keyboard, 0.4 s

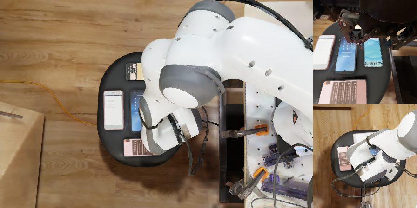R 38 1285 135, 1 100 -1, 100 -1 1, 88. Camera 856, 0 99 12, 100 0 0

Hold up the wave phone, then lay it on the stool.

> f11
